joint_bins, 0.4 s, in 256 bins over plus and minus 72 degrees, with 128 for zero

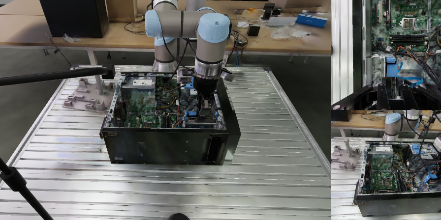R joints 91 -81 101 -112 -90 -89, 545 139 183, 0 0 -100, -100 -2 0, 26. Camera 1095 35 688, -75 -2 -67, -3 100 0

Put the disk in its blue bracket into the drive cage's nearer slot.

128 129 129 126 128 128 0
